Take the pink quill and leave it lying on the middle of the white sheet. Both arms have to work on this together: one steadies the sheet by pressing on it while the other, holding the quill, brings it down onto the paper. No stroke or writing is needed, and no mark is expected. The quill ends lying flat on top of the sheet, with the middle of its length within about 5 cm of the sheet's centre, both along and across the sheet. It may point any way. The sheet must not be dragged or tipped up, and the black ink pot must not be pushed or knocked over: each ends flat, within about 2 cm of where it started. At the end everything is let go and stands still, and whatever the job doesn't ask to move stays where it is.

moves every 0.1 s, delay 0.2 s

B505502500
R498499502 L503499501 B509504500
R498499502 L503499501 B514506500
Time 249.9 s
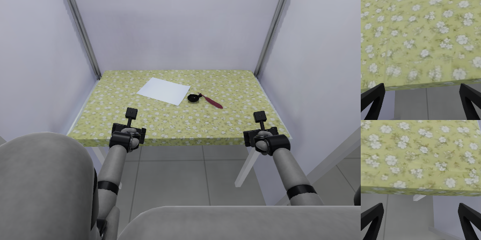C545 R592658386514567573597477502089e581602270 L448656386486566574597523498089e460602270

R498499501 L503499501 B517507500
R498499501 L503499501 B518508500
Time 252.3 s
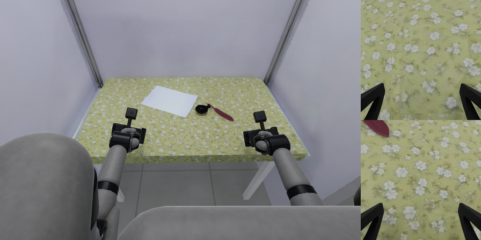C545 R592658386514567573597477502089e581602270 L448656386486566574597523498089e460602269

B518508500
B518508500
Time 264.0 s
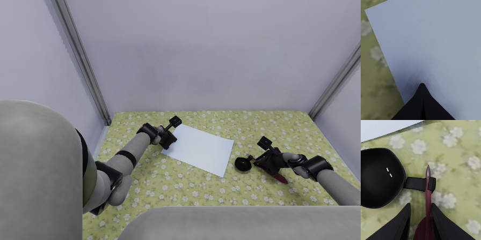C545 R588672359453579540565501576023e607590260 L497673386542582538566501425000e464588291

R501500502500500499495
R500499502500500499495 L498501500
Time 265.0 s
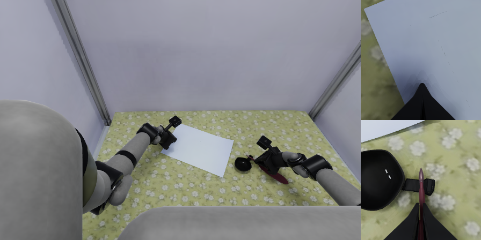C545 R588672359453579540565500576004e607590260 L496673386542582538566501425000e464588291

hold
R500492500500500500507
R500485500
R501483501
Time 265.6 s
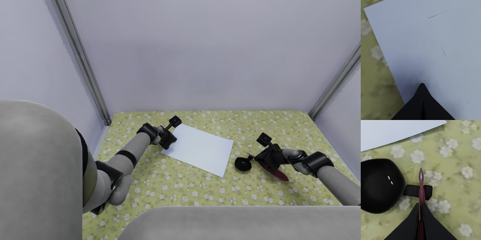C545 R588666361454578541564498577004e609589260 L496673386542582538566501425000e464588291

R500494496
R501493498
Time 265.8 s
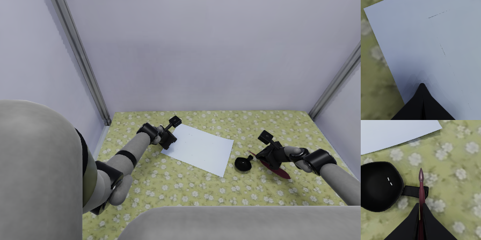C545 R588665361453579541564498577004e610588259 L496673386542582538566501425000e464588291

R501493498
R501494498
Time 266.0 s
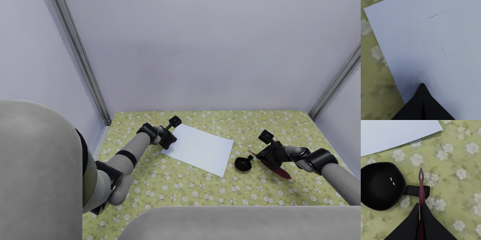C545 R588663361454579541564498577004e611587259 L496673386542582538566501425000e464588291

R501495498
R500498498
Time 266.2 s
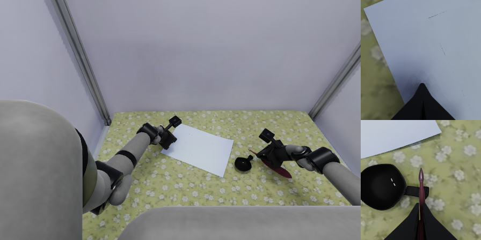C545 R588662361454579541564498577004e611587258 L496673386542582538566501425000e464588291

R500500498
R500501497
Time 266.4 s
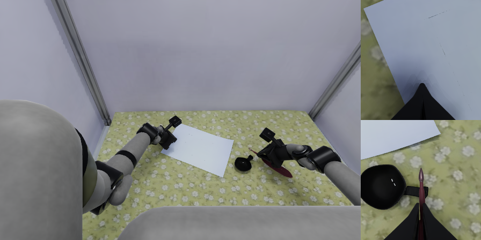C545 R588661361454579541564498577004e612587258 L496673386542582538566501425000e464588291

R500501498
R500501498
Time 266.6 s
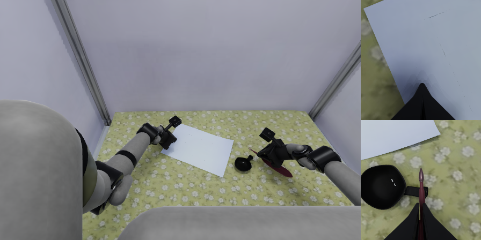C545 R588661361454579541564498577004e612587258 L496673386542582538566501425000e464588291

hold
hold
hold
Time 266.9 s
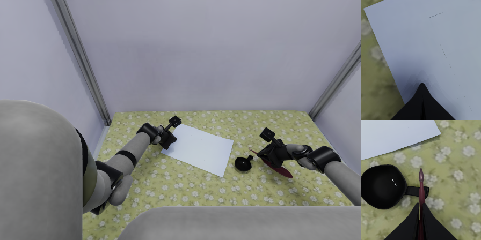C545 R588661360453579541565499576004e612587258 L496673386542582538566501425000e464588291

hold
hold
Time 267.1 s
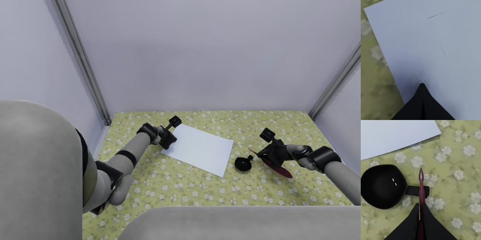C545 R588661360453579541565499576004e612587258 L496673386542582538566501425000e464588291

hold
R490498505
R479496511500502500500
R461494520500507500500
R451489530502511499500
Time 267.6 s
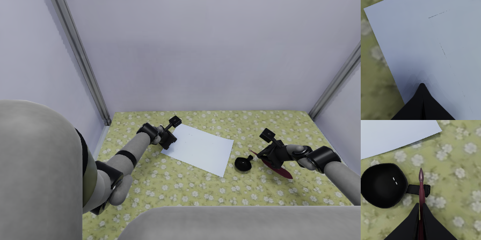C545 R585663360454580539567502575004e610588259 L496673386542582538566501425000e464588291

R446488534503513500500
R446491533502514500500
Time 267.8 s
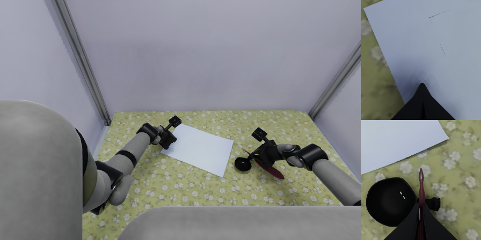C545 R576662364458580543573501569004e606591261 L496673386542582538566501425000e464588291

R447493532501514500500
R446494533502513500500
